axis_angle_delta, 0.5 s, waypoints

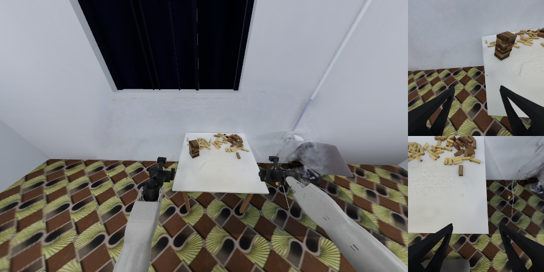R 569 -321 160, 64 -1 -77, -1 -100 0, 89. L 581 303 187, 89 8 -46, 1 -99 -15, 89. Base. Camera 154 61 769, 79 1 -61, 1 -100 0

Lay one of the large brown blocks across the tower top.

right position: 0.0 0.0 0.0; rotation: 0.42 0.17 -0.89 0.1
left position: 0.0 0.0 0.0; rotation: -0.86 -0.50 0.07 0.1
base: 2.4 0.6 0.0
